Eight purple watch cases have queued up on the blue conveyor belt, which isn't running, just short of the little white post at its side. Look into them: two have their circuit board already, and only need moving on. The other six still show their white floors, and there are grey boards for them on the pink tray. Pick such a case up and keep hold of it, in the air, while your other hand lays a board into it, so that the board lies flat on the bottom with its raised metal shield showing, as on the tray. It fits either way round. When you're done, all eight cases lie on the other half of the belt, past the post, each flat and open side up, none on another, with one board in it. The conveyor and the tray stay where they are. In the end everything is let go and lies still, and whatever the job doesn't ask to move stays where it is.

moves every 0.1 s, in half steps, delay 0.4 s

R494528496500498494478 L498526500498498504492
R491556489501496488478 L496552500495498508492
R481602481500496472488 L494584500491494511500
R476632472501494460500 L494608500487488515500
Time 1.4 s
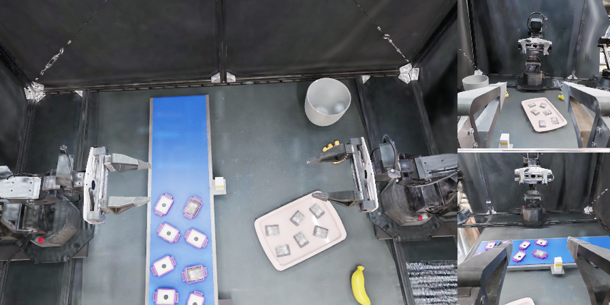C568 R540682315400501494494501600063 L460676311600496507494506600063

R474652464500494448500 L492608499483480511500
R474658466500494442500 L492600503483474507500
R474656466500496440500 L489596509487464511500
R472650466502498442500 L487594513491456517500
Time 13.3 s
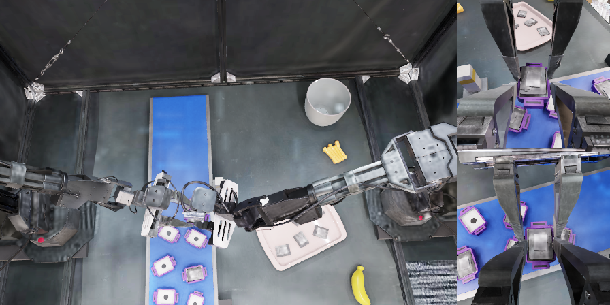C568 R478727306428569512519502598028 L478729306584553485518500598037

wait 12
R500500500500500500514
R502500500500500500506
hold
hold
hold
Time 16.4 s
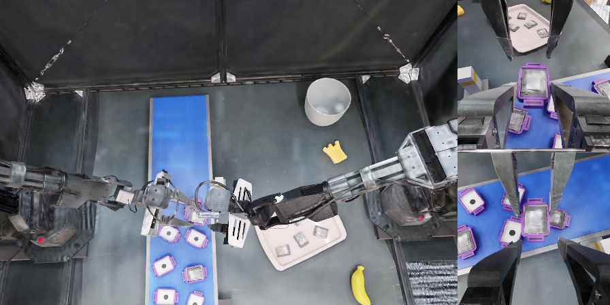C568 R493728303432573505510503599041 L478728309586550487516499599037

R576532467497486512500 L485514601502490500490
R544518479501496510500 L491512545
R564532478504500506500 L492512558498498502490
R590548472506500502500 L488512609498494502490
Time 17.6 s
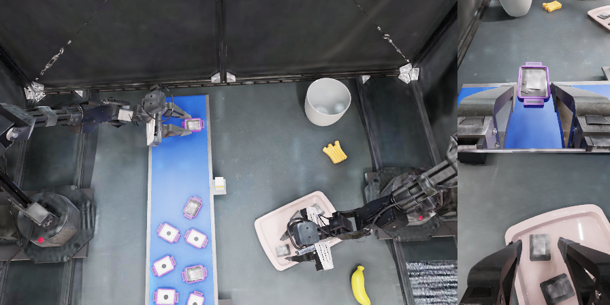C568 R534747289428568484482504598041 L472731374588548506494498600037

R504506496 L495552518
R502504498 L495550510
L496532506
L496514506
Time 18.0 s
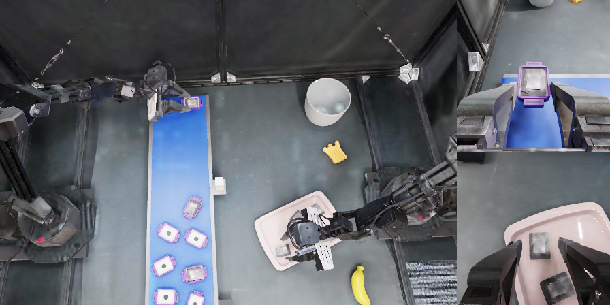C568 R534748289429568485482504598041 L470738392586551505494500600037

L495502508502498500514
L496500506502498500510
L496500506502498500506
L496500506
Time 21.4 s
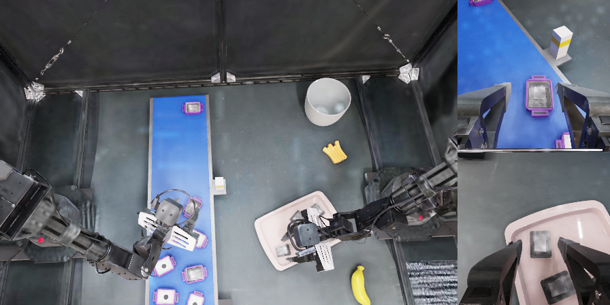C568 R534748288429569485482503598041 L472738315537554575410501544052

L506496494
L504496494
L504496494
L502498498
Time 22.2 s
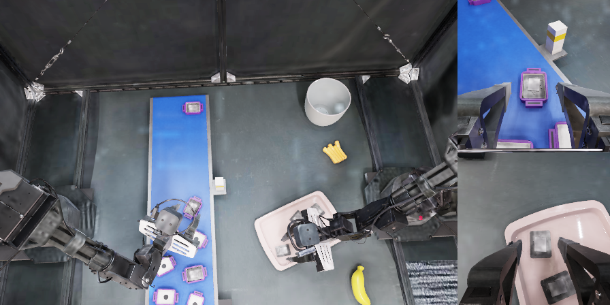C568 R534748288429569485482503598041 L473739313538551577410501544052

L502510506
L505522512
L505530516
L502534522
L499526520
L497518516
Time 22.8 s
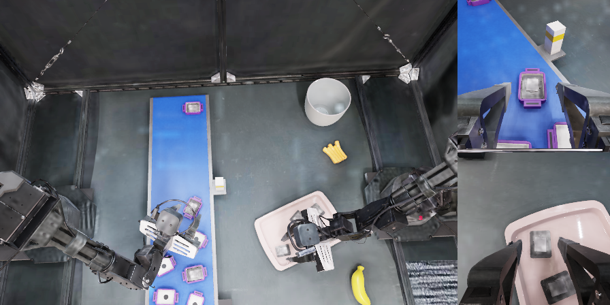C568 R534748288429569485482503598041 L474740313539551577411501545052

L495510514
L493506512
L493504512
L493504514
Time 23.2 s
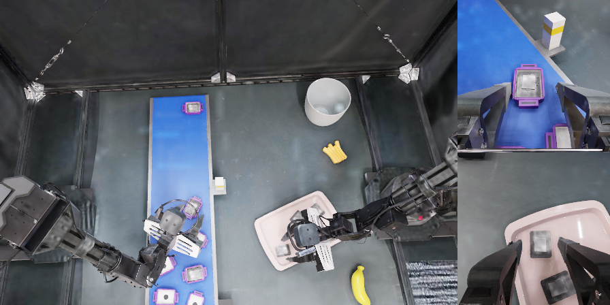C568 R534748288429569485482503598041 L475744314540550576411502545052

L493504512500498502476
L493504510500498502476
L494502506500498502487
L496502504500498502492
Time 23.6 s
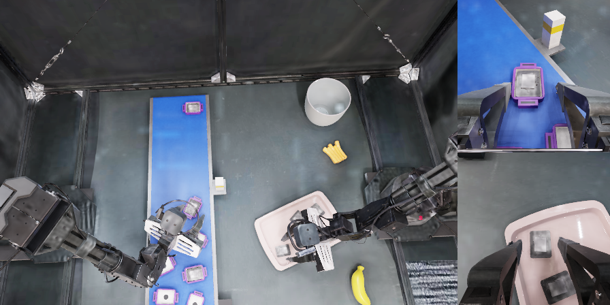C568 R534748288429569485482503598041 L475744314540551576411502545052

L496502504500500502492
L496502504500500502492
L496500504
L498502502
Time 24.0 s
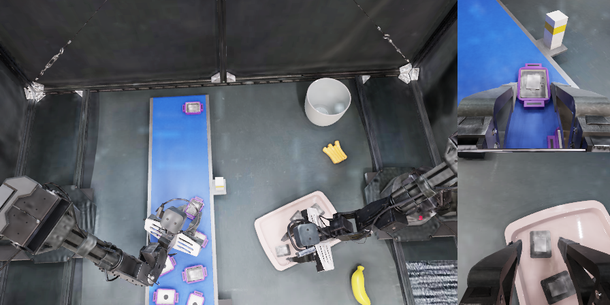C568 R534748288429569485482503598041 L475745315540551577411502545037

hold
hold
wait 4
L498482500
L498464500
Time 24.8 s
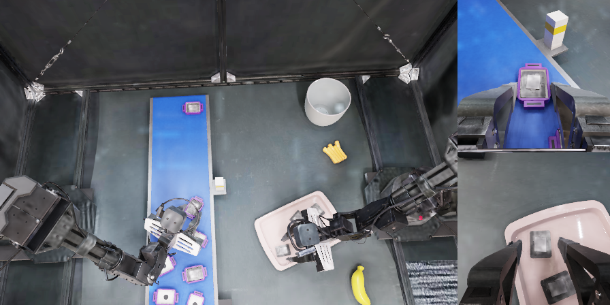C568 R534748288429569485482503598041 L475745315540551577411501545037

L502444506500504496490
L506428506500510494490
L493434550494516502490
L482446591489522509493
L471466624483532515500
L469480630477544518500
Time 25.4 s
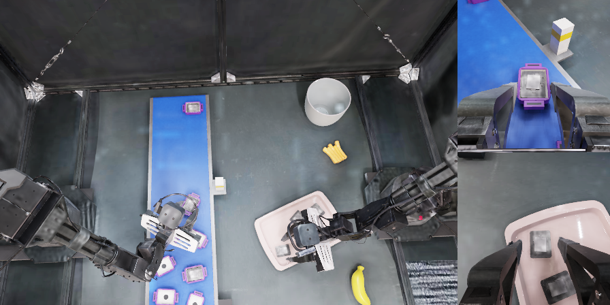C568 R534748288429569485482503598041 L473740317538552576411499545036

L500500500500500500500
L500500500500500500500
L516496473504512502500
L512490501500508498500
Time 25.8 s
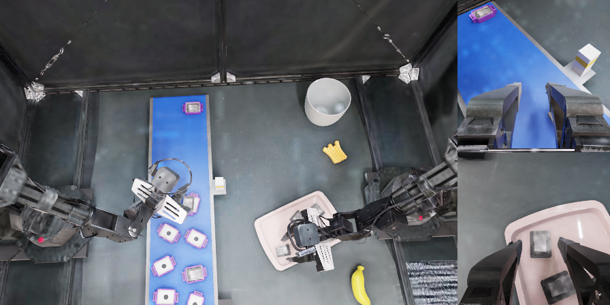C568 R534748288429569485482503598041 L467734334542563565419494558027

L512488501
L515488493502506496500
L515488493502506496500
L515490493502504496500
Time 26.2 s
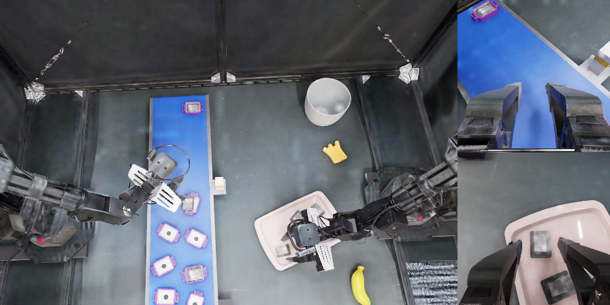C568 R534748288429569485482503598041 L465735338540566563420493559027

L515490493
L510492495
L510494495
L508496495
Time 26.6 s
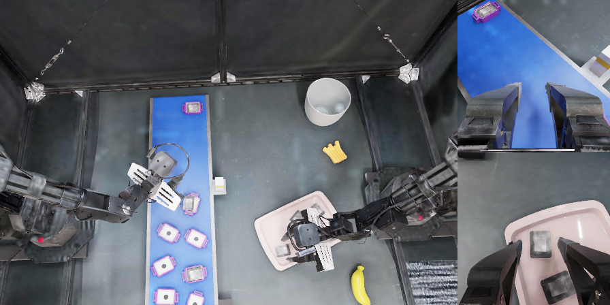C568 R534748288429569485482503598041 L465735338541566563420493560027

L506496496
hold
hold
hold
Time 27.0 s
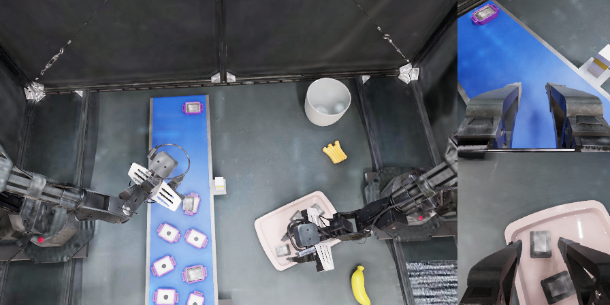C568 R534748288429569485482503598041 L466734338542565563421493561027

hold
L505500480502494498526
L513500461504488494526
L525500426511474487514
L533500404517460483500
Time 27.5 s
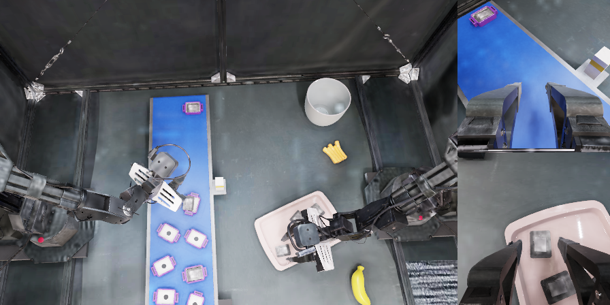C568 R534748288429569485482503598041 L466734338543565563421493561027

L531508404517458485500
L524514415515462487500
L512524447511470493500
L504532470506478496500
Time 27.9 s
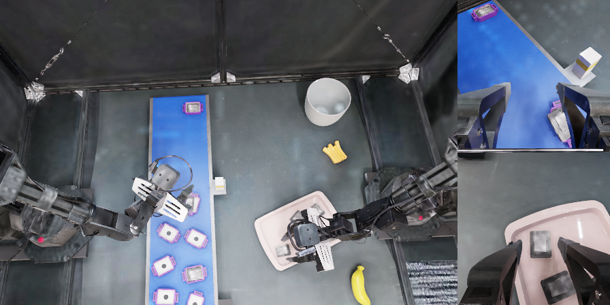C568 R534748288429569485482503598041 L471733327537558572412498547053

L501522488502488498500
L498510498
hold
hold
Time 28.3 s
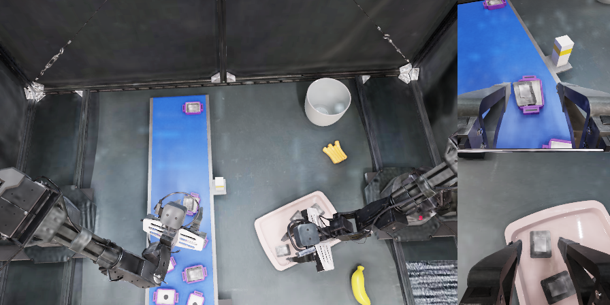C568 R534748288429569485482503598041 L474736315527551581405501531053

hold
hold
L495502514500500502500
L492506528500498504500
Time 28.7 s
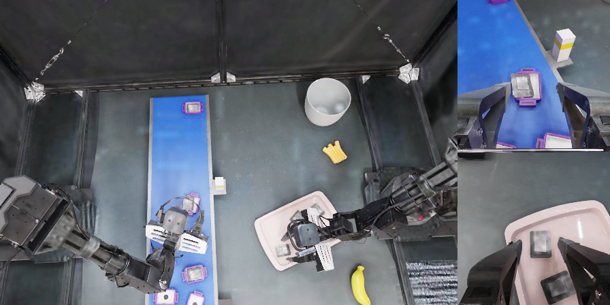C568 R534748288429569485482503598041 L474738314525551582404502528053

L490520529
L490530527
L491534519
L493532514
L491524511
L493518512
L491512513
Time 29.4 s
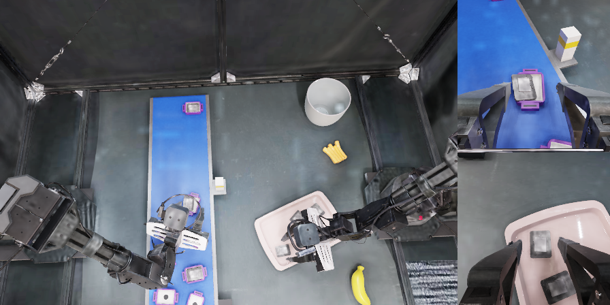C568 R534748288429569485482503598041 L474742316524551582404502527053

L491508513
L491506513
L491504513
L493504512500498504493
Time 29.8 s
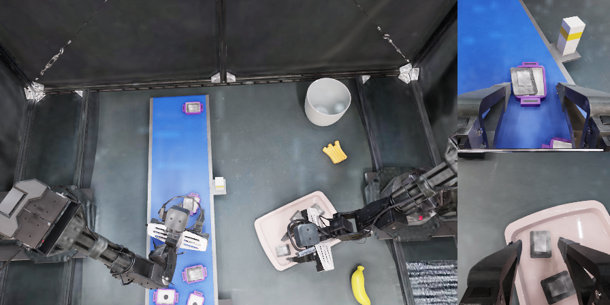C568 R534748288429569485482503598041 L474745316525551582404502528053

L493504510500498504493
L496502506
L496502506
L496502506
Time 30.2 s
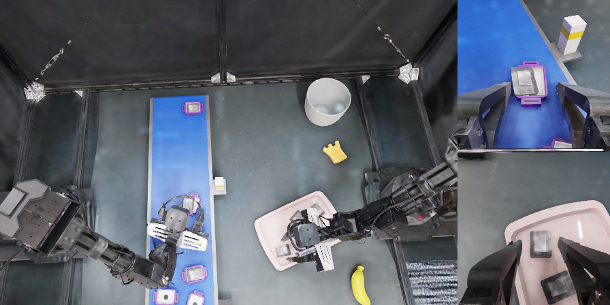C568 R534748288429569485482503598041 L474745317524551582404502527051

L496502506
L496502504500498502495
L496502504500498502495
hold
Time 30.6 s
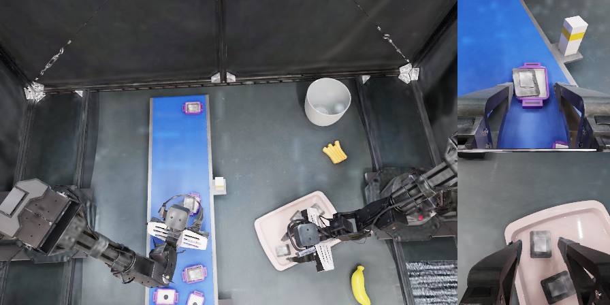C568 R534748288429569485482503598041 L474745317524551582404501527046

hold
hold
hold
L498502500500500500495
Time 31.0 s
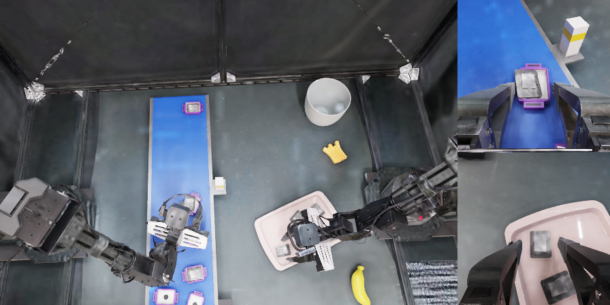C568 R534748288429569485482503598041 L474745318524551582404501527042

L498502500500500500495
hold
hold
hold
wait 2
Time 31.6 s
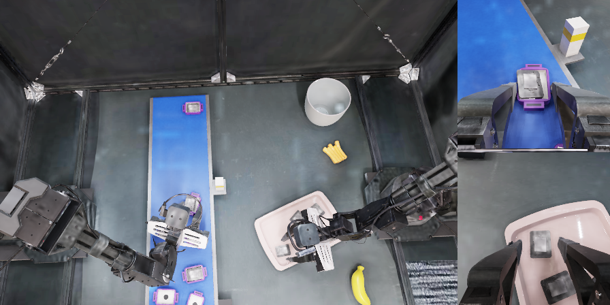C568 R534748288429569485482503598041 L474745318524551582404501527038

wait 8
L498502500500498500492
L498502500500498500492
L498502500500498500494
L498502500500498500494
L498502500500498500494
L498502500500500500490
hold
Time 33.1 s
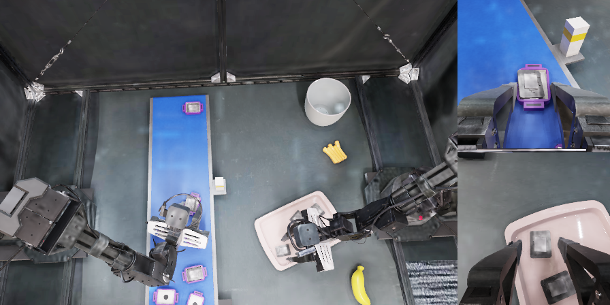C568 R534748288429569485482503598041 L474745318523551583404500527037

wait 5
R500482500500500500493 L500482500
R502462500500500500493 L500464498
R498418498488496503500 L502454498496506504490
R494384494474494506500 L508446495490512505490
R476382504476500500500 L511450491481522511490
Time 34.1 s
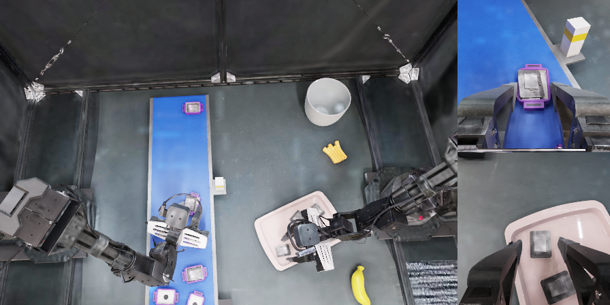C568 R535748288429569485482503598040 L473745318523551583404500527037

R463404509482502495500 L513456491475532514490
R467436512492506493500 L513468491481524507490
R453462517505512490500 L515472489482528505490
R459480513510508495500 L513480489490522501490
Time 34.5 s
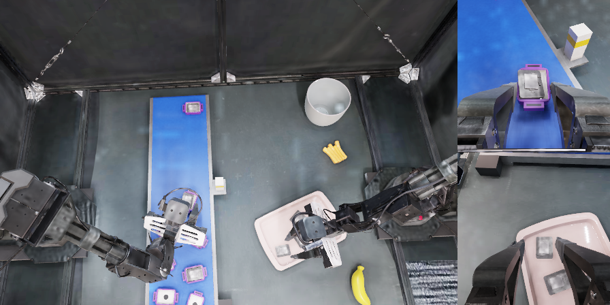C568 R534732288429566475478512597035 L472739319522558578405493532037

R440486522515512493500 L515476489484528501490
R424490527517522493500 L515474487482538503490
R412492532519530493500 L515470487478546500490
R399492535522532502500 L515472487480550495490
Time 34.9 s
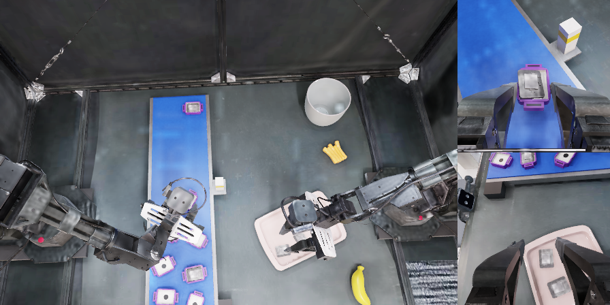C568 R530725290432569476485519597035 L472737318526568568411490545037

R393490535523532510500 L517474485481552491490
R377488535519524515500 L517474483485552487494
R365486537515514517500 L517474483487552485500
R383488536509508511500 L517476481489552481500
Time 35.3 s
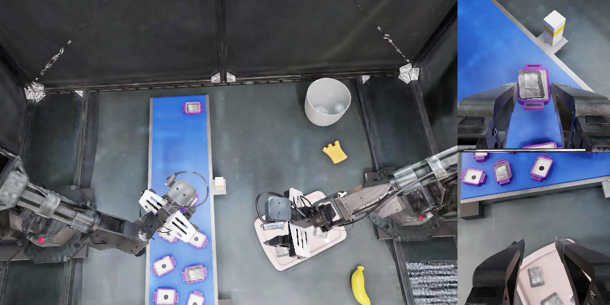C568 R517724295433574493503512599035 L472735317536577552424492565035

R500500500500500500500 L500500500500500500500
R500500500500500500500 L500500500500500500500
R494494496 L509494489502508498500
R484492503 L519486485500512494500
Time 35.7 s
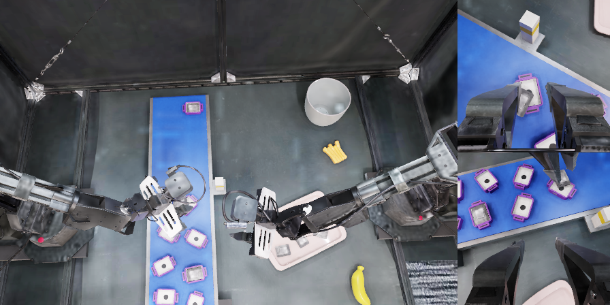C568 R498725300429570509516503599035 L473733316552580531448502585027

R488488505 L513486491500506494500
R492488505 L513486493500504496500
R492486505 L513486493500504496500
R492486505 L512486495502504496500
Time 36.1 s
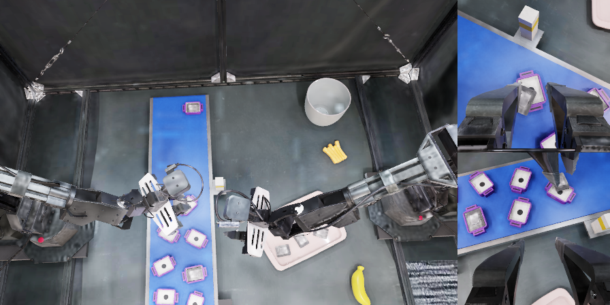C568 R497726300430571510516502599035 L472734317552580529449502586027

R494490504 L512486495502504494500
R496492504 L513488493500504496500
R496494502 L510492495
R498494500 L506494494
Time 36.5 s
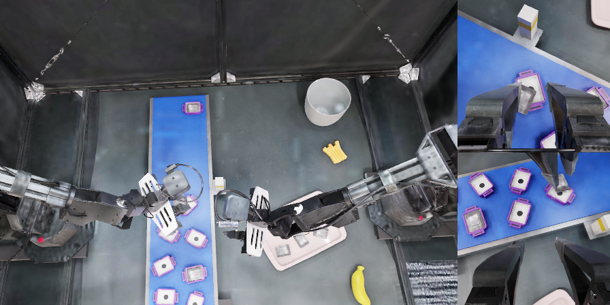C568 R496726301430571510517502599035 L472734317552581528450502586027

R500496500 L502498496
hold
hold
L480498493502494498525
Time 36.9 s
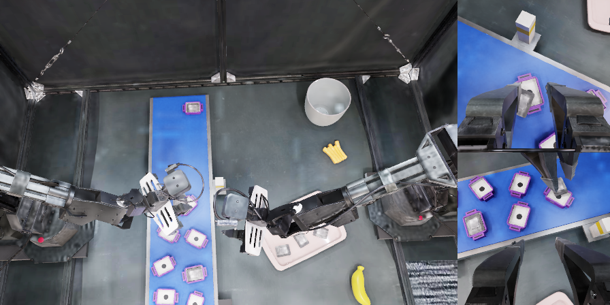C568 R495725301429570510517502599035 L473733317554580528450503587027

L461498485504486496525
L441502480517476493514
L429506481525466490500
L429504485536468478500
L432504491540472471500
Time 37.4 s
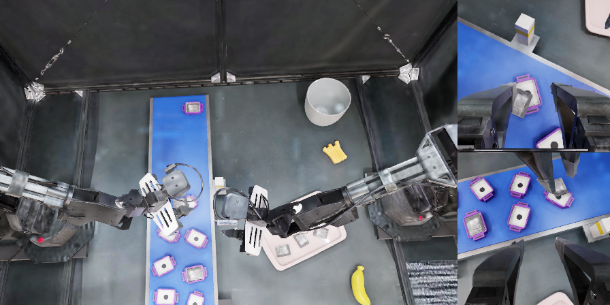C568 R495725301429570510517502599035 L472732316555579529448504585045

L442504496536484472500
L452502501530494476500
L467504508519500487500
L481506513514500497500
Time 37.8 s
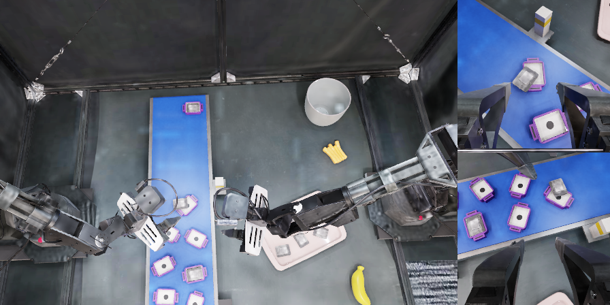C568 R495725301429570510517503599035 L462731311555567549432503573052

R479510513502496506507 L487506515510498503500
R458518525503494512507 L489508515508498503500
R437532540503486514500 L489508513506498502500
R427536545503478514500 L489508513506498502500
